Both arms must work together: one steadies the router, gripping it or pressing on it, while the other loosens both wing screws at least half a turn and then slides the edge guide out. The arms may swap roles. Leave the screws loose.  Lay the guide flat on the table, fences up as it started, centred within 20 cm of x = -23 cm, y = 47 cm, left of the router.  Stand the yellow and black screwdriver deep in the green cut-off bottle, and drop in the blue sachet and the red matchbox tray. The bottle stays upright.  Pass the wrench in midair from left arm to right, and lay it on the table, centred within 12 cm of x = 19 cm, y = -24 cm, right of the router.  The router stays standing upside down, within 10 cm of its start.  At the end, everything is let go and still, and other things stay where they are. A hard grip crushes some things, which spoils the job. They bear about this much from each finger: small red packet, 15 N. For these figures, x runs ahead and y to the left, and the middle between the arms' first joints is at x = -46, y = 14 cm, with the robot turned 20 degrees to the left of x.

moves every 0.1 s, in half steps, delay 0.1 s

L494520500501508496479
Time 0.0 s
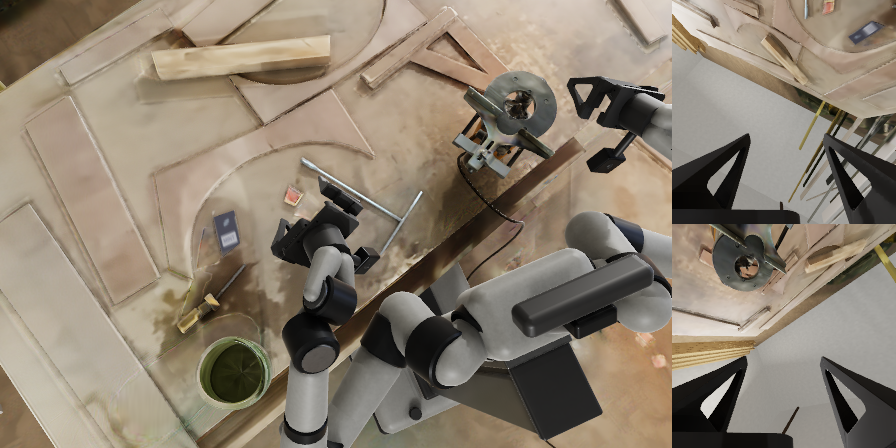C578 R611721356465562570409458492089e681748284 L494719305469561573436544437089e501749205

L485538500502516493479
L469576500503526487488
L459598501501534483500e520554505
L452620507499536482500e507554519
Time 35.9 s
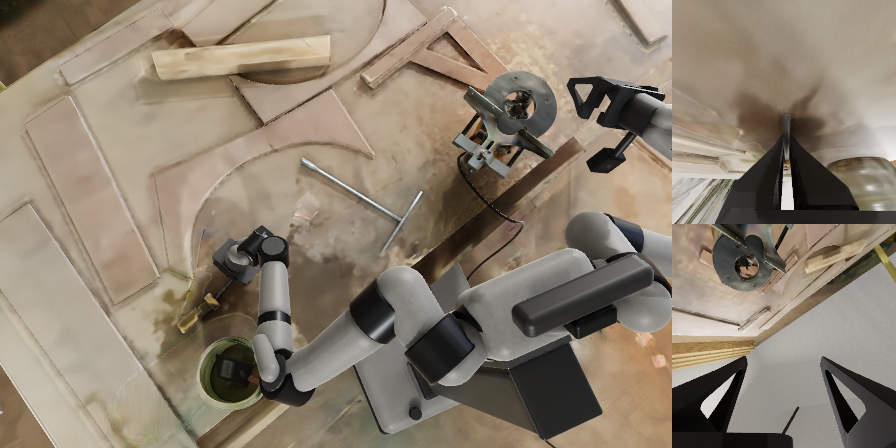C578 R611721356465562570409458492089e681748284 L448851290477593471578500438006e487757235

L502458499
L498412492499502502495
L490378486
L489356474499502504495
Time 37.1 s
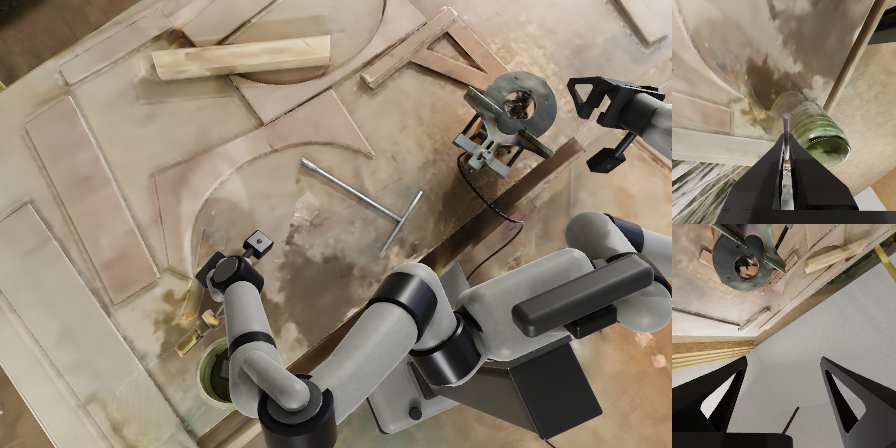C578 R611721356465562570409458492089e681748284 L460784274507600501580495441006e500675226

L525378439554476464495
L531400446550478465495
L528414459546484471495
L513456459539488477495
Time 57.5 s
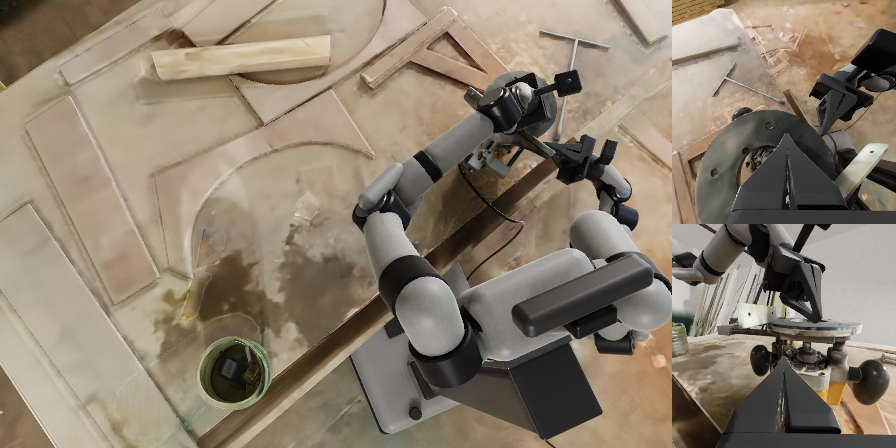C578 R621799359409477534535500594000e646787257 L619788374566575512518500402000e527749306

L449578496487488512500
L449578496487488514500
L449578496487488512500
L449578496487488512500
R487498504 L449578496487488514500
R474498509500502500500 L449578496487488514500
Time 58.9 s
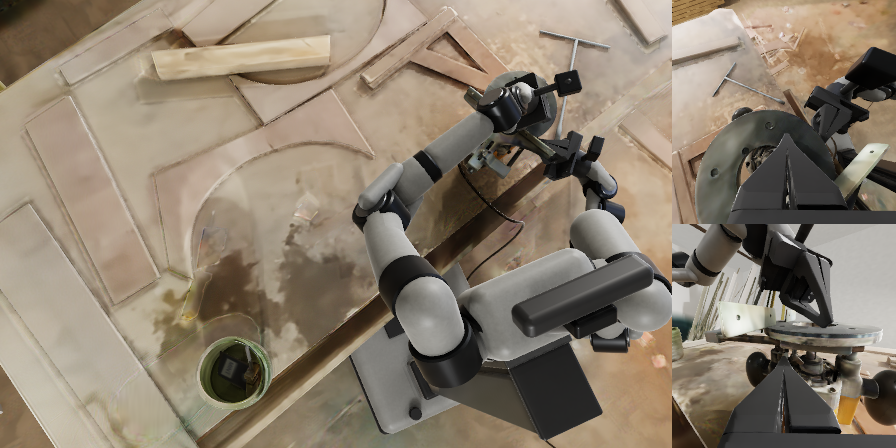C578 R614798362410475535536500593000e644788258 L619788374566575512518500402000e527749306

R488498510 L449578497487488512500
R488498510 L449578496487488512500
R490498509 L449578496487488514500
R492498508 L449578496487488514500
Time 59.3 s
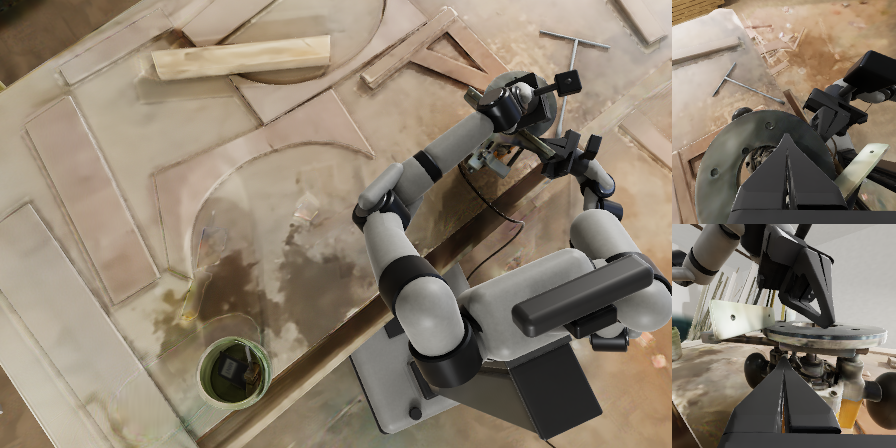C578 R613798363410475535536500593000e644788259 L619788374566575512518500402000e527749306

R494498508 L449578496487488512500
R498498507 L449578496487488514500
R500498508 L449578496487488514500
R500498508 L449578496487488512500
R501498502 L449578496487488512500
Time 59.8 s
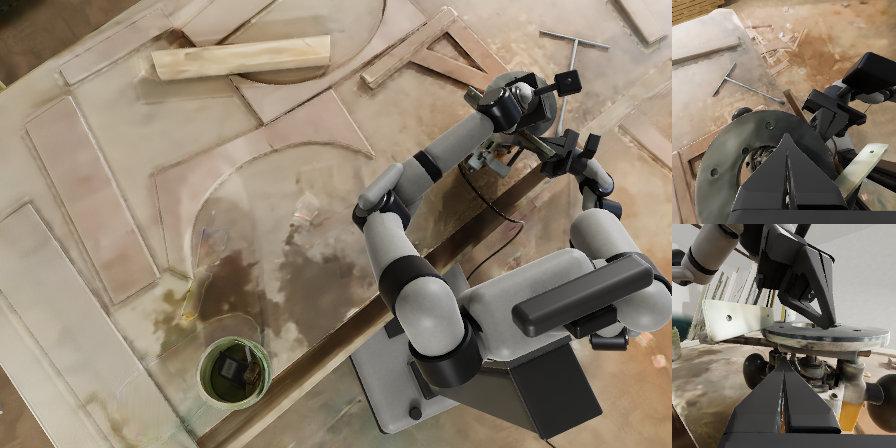C578 R612798363409475535536500593000e643789259 L619788374566575512518500402000e527749306

R501500496 L449578496487488514500
R517502487 L449578496487488514500
R531500483 L449578496487488514500
R539500485 L449578496487488512500
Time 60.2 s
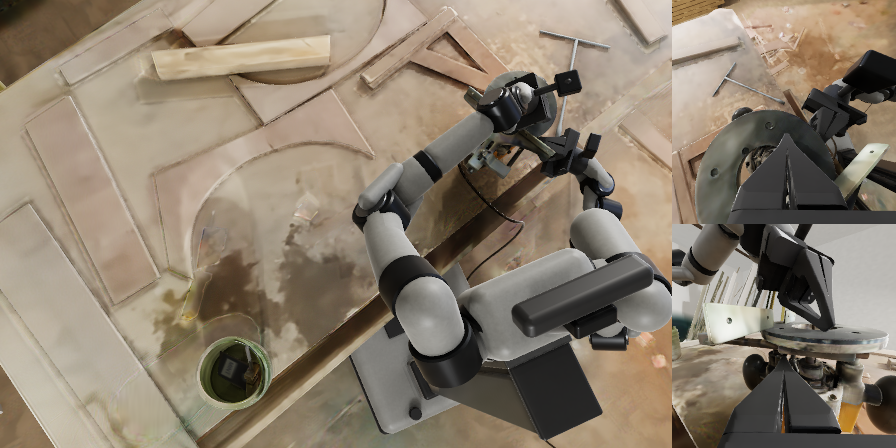C578 R615797362410475535536499593000e644788259 L619788374566575512518500402000e527749306

R537502490 L449578496487488512500
R527506509 L449578496487488514500
R521508523 L449578496487488514500
R511506530e523498529 L449578496487488514500
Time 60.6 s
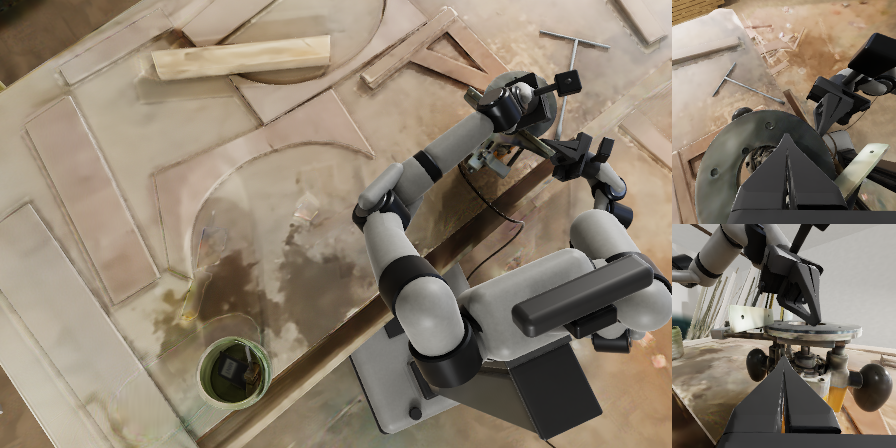C578 R621800362410476536537501593000e645788259 L619788374566575512518500402000e527749306

R501496533e523496531 L449578496487488514500
R492498523 L449578496487488514500
R490500515 L449578496487488514500
R484502511 L449578496487488514500
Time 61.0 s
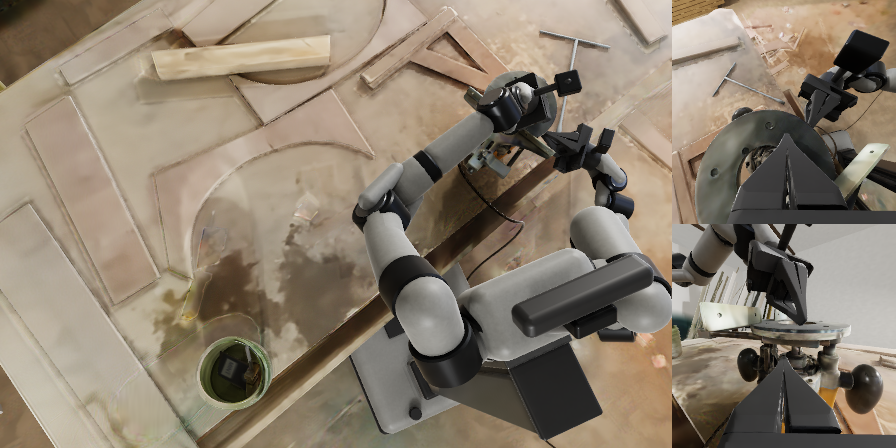C578 R620799366410475535536500593000e647788263 L619788374566575512518500402000e527749306

R480500512 L449578496487488512500
R487500506 L449578496487488514500
R493498498 L449578496487488514500
R500500492 L449578496487488512500
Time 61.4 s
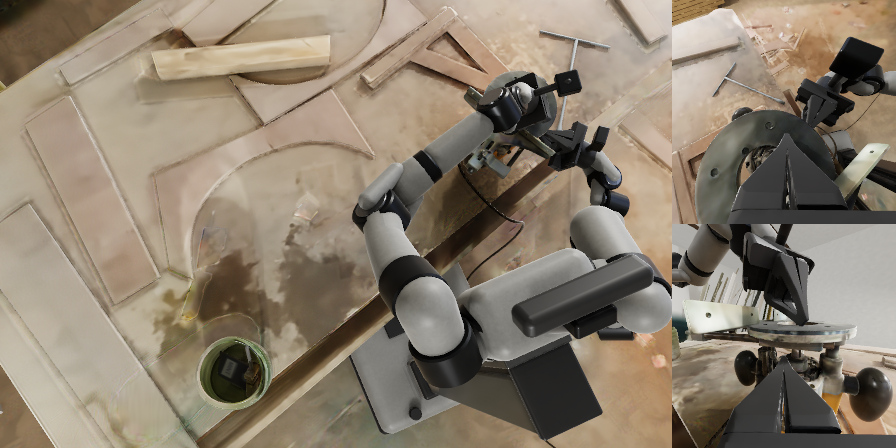C578 R617799367410475534535500593000e647788264 L619788374566575512518500402000e527749306

R501502489 L449578496487488512500
R501504489 L449578496487488514500
R501504487e510492485 L449578496487488514500
R499502488e510492485 L449578496487488514500
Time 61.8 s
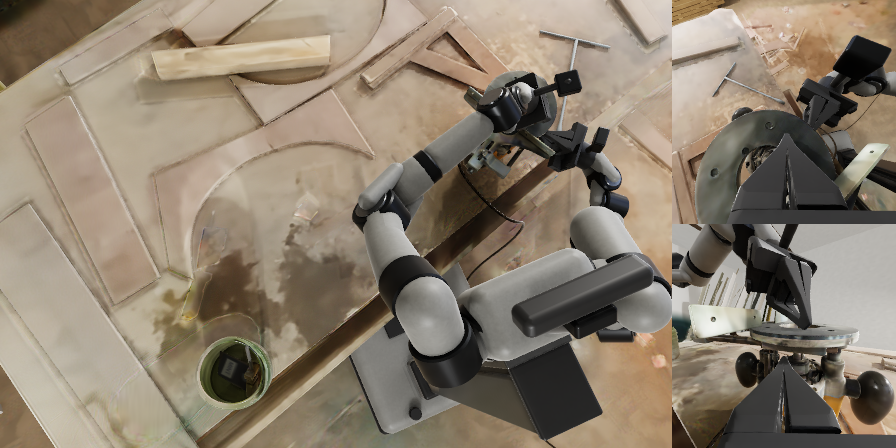C578 R617798366410475535536499593000e647788263 L619788374566575512518500402000e527749306

R496504487 L449578496487488514500
R494502487 L449578496487488514500
R494500487 L449578496487488514500
R492500488 L449578496487488514500
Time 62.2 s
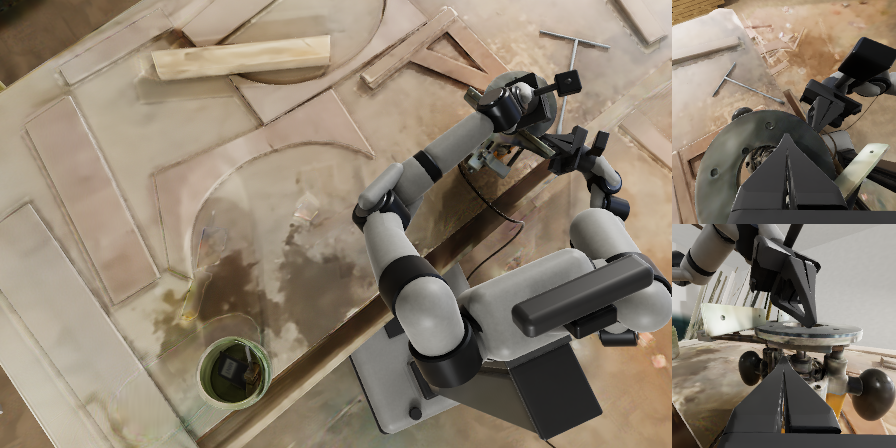C578 R617798365410475536537499593000e648787260 L619788374566575512518500402000e527749306

R489498484 L449578497487488512500
R487500485 L449578496487488514500
R488500487 L449578497487488514500
R501498487 L449578497487488514500
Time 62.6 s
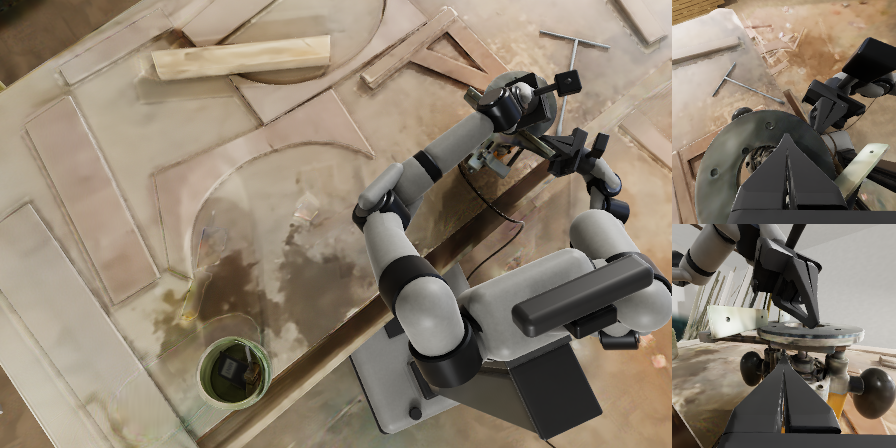C578 R617798364410476537538500593000e648787259 L619788374566575512518500402000e527749306

R515498487 L449578497487488514500
R521500480 L449578496487488514500
R525502478 L449578496487488514500
R517506485 L449578496487488512500
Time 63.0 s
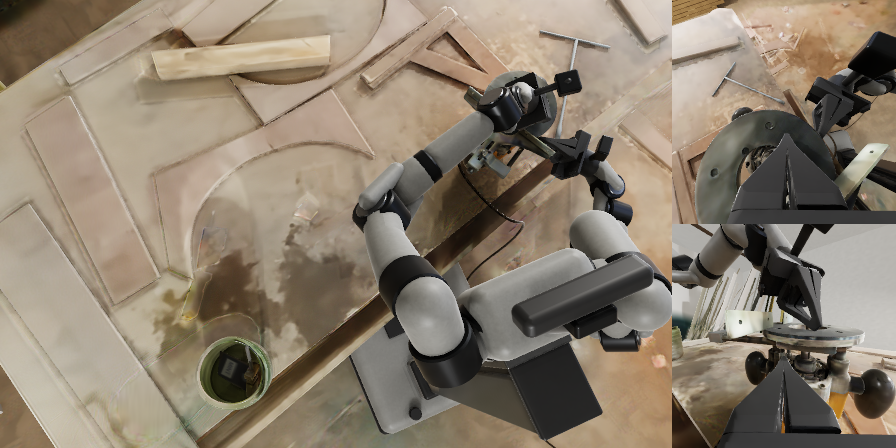C578 R619797361410475535536499593000e648786258 L619788374565575512518500402000e528749306

R508504492 L449578496487488512500
R501502498 L449578496487488514500
L449578496487488514500
L449578496487488514500
L449578496487488512500
L449578496487488512500
